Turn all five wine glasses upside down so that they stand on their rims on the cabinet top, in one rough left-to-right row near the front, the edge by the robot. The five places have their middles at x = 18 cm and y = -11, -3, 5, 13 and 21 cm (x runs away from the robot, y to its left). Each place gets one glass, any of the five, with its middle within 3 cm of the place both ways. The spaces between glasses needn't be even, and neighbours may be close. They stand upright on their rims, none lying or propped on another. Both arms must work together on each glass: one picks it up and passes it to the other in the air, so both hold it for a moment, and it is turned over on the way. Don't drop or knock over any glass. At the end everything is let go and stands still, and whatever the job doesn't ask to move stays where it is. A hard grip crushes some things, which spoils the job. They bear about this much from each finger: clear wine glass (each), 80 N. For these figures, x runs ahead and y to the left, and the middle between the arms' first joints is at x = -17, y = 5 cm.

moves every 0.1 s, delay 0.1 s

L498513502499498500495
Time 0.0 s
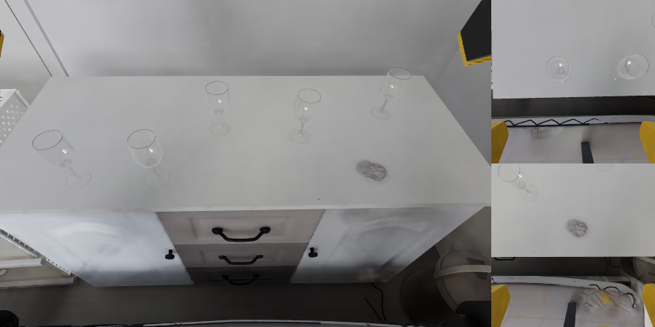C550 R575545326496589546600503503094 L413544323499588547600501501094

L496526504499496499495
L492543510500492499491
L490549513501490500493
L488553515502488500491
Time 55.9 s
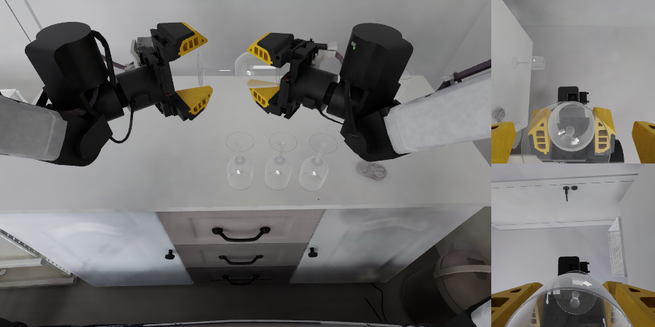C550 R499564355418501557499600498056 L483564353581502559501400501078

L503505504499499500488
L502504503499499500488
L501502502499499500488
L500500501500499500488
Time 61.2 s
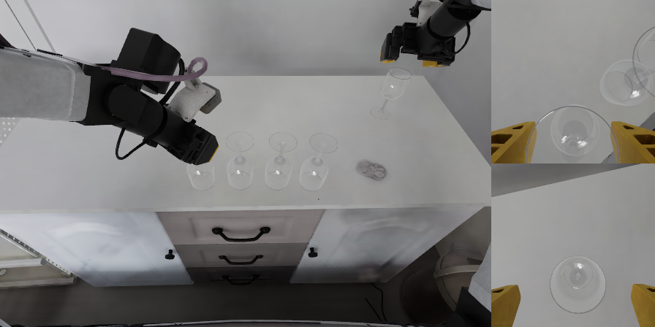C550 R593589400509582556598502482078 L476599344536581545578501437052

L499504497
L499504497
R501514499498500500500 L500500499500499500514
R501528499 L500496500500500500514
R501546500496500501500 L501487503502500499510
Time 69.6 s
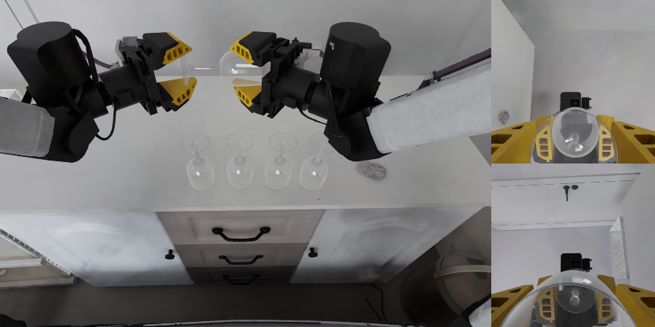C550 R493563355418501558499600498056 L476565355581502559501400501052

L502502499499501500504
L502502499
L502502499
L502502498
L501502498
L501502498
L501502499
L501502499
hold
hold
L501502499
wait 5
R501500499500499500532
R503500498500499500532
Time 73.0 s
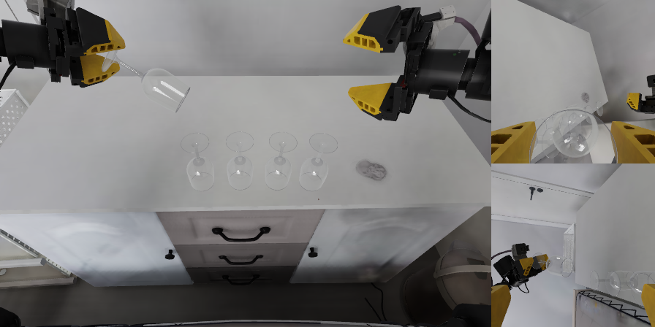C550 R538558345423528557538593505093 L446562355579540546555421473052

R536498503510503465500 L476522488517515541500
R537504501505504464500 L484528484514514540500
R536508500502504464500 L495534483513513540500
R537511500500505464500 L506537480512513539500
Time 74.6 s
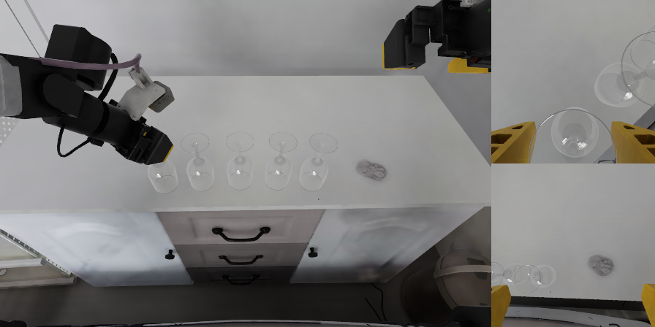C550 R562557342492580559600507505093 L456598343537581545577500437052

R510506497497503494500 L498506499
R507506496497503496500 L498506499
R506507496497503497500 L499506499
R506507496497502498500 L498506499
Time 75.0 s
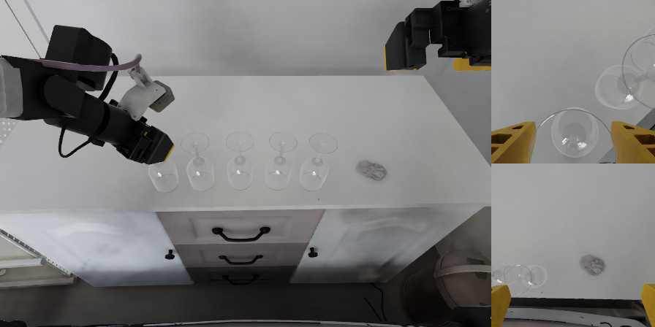C550 R563557342495581559600503504093 L456598343537581545577500437052

R505506497498502499500 L498506498
R503505497 L498506498
R503505497 L499505497
R502505497 L499505497
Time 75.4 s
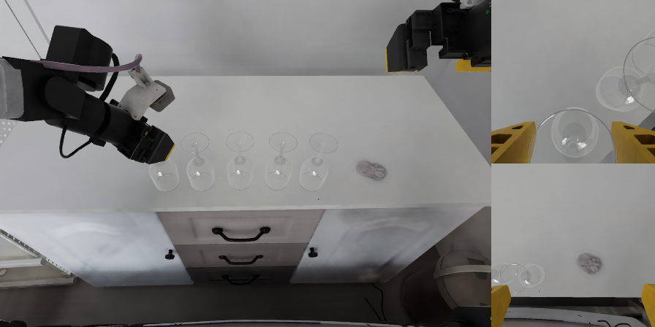C550 R564558342497581558600502503093 L456598343537581546578500437052

R501505498 L499505497
R500505498 L499505497
R500504498 L499505497
R500503498 L498505497
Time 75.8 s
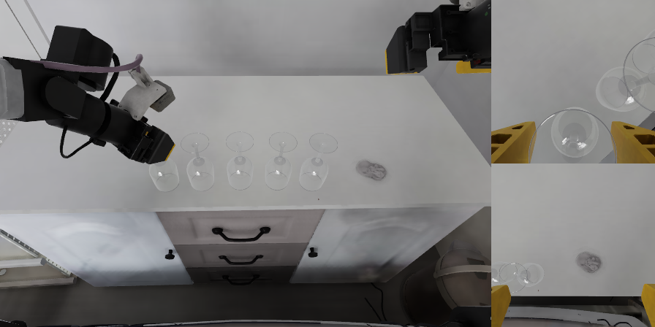C550 R564558342497582558600502503093 L456598343537581546578500437052

L498505497
L499505497
L499505497
L499505497
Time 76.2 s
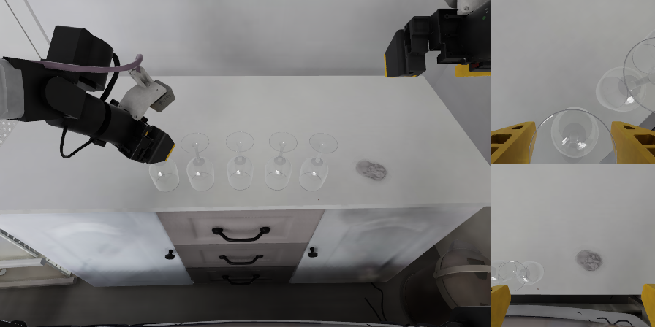C550 R564559341497582557600502503093 L456598343537581546578500437052

L499505497
L499505497
L499505497
L498505497
L499505497
L499501499499500501514
L499496500500500501514
L500488502501500500509
L502476506504501499500
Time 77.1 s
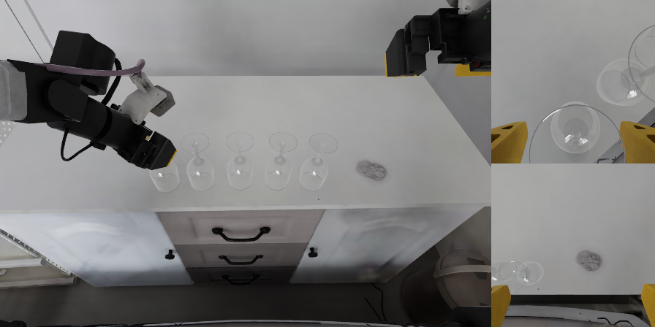C550 R564559341497582557600502503093 L456600342535583544579499438065

L503460512507501498500
L505442518511501497500
L499429519514502497510
L492424513514502497510
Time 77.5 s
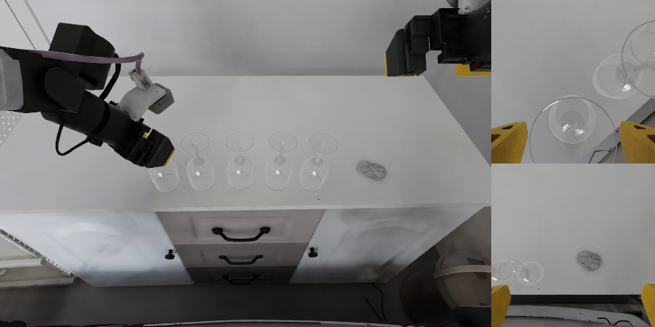C550 R564559341497582557600502503093 L455597341534585541579498438067

L484428506513503498515
L477432503513504498510
L477439498511504498514
L478444495509505498510
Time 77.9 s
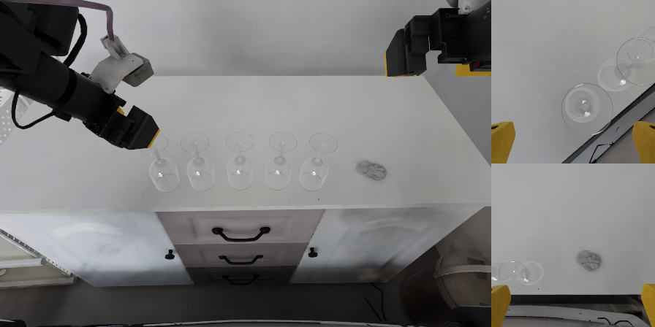C550 R564559341497582557600502503093 L449583340533584543579499439086

L484455494507504497505
L489463494505503497500
L496469498506503497500
L500470504509503497500
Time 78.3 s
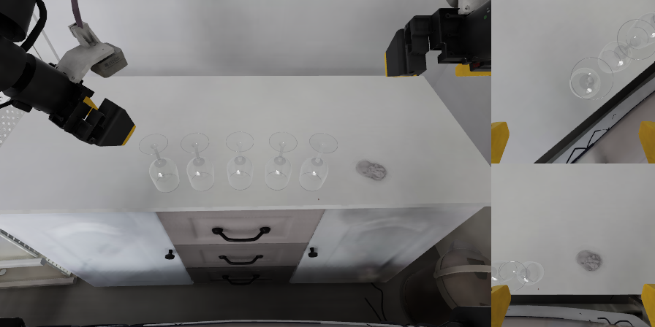C550 R564559341497582557600502503093 L443579335533586538580496440093

L502470507510503497500
L502470506510503497500
L501470506510503498500
L501470506510503498500
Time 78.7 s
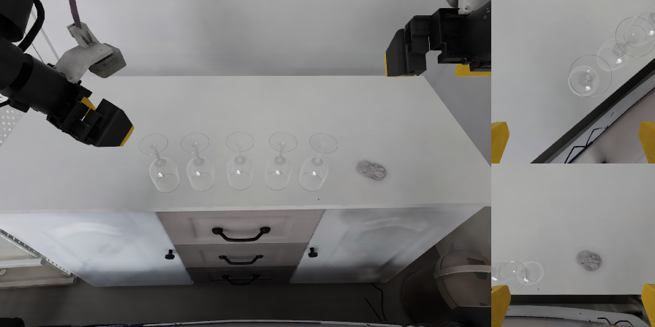C550 R564559341497582557600502503093 L443577335534586539579496439093

L501475505508502498500
L501486502505502498500
L501496500
hold
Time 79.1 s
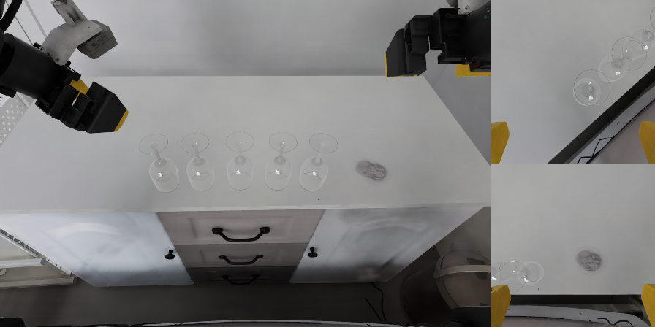C550 R564559341497582557600502503093 L443571336536582544578500437093

hold
hold
hold
hold
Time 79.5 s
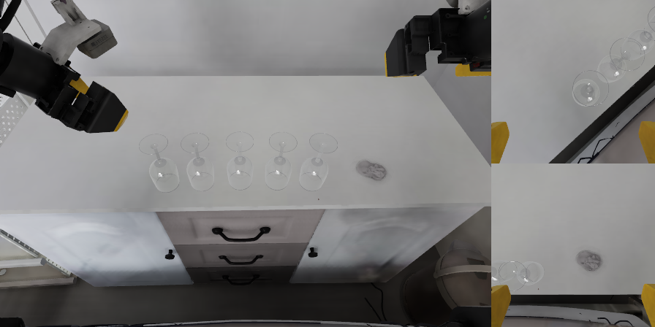C550 R564559341497582557600502503093 L443571336537582544577499437093

hold
hold
hold
hold
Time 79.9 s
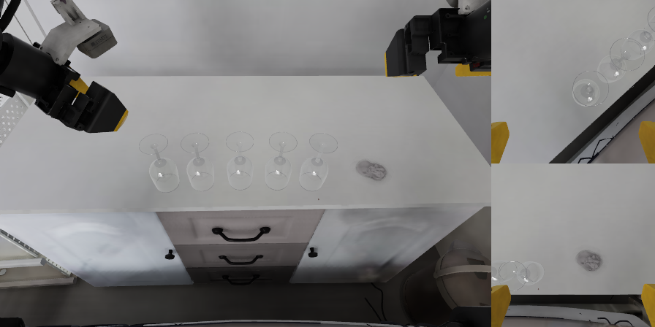C550 R564559341497582557600502503093 L443571336537582544577499437093

hold
hold
hold
hold
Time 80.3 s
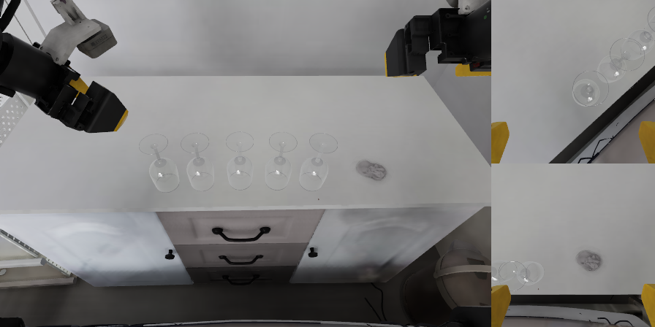C550 R564559341497582557600502503093 L443571336537582544577499437093

hold
hold
hold
hold
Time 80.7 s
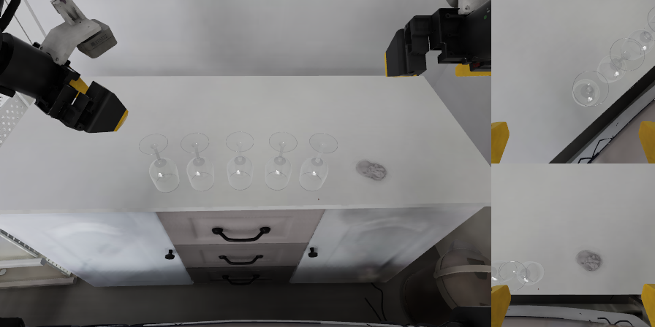C550 R564559341497582557600502503093 L443571336537582544577499437093

done
